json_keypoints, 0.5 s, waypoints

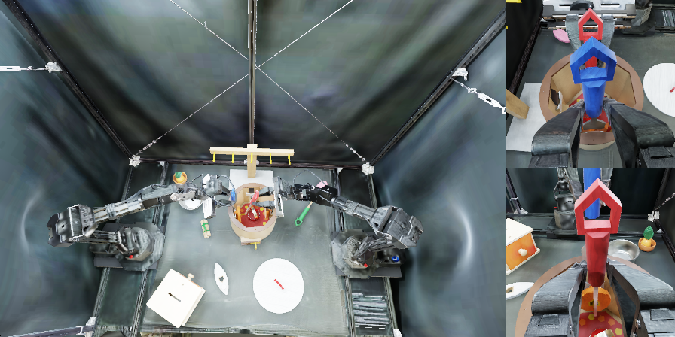R 144 -21 267, -11 98 -17, 99 11 1, 17. L 135 60 307, 12 -84 -54, -99 -13 -2, 17. Camera -204 -17 1252, 44 0 -90, 3 -100 1
{"right": {"points": [157.2, -138.5, 287.4, 125.9, -22.9, 267.2, 163.0, -18.8, 267.5]}, "left": {"points": [120.5, 160.6, 371.1, 116.1, 57.8, 306.6, 153.1, 62.6, 307.2]}}

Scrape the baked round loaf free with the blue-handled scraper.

{"right": {"points": [155.3, -123.6, 289.8, 132.8, -7.1, 269.4, 152.7, -4.9, 269.5]}, "left": {"points": [120.5, 160.6, 371.1, 124.6, 59.0, 306.6, 144.5, 61.5, 307.0]}}
